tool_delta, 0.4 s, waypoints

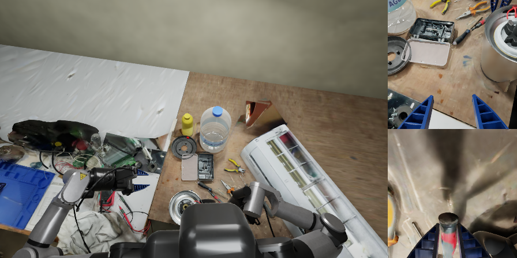R 149 1103 176, -24 97 3, -67 -15 -72, 20. L -221 915 254, 75 64 15, 20 0 -98, 42. Camera 1150, -1 87 49, 100 1 0

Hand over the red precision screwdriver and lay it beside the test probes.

R394472474500503460480 L500500500500500500499
